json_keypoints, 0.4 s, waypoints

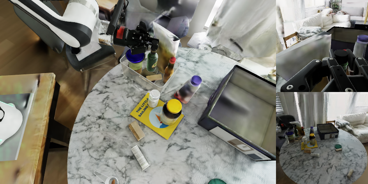R 662 220 218, 97 -25 -9, -25 -97 -2, 26. Camera 561 -215 661, 4 45 -89, 100 -7 0
{"arm": {"points": [546.4, 249.2, 228.5, 668.0, 242.1, 218.4, 656.4, 197.2, 217.4]}}

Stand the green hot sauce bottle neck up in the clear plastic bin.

{"arm": {"points": [547.0, 250.3, 227.6, 665.3, 230.3, 216.5, 660.2, 210.7, 216.0]}}
